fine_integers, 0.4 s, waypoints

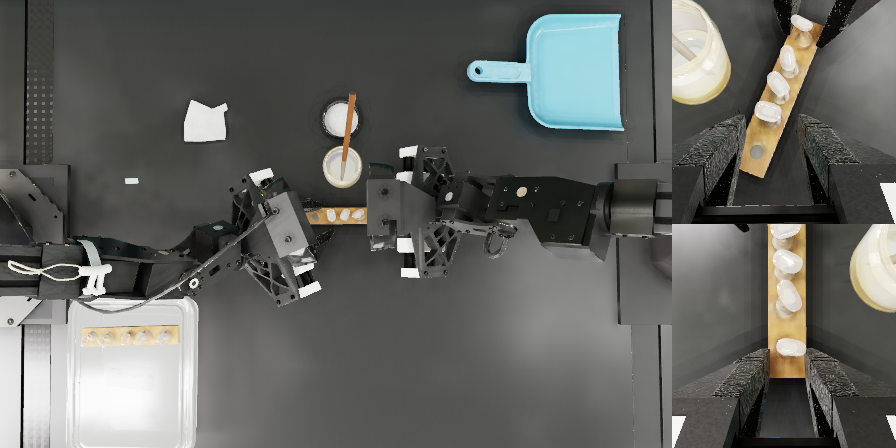R 36 -57 14, 0 54 -84, 100 0 0, 20. L 29 24 40, 27 -68 -68, -92 -38 1, 27. Camera 1 -4 778, 3 1 -100, -1 -100 -1
3633,-5749,1431,-19025,-18995,-5552,2015,2919,2401,4010,21000,-14001,9105,2709

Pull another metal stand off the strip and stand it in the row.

3640,-5760,1430,-19041,-18979,-5545,0,3461,1385,2666,20978,-14010,9152,2692
